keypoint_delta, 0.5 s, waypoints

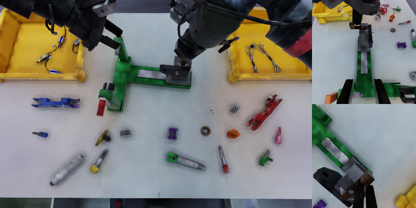R 98 450 304, -15 97 20, 79 -1 62, 0. L -106 393 304, 71 69 -8, -12 0 -99, 29. Camera 602, 0 96 29, 100 0 0

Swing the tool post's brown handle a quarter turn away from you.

R503475496474499482521499520 L500500500500500496501500504
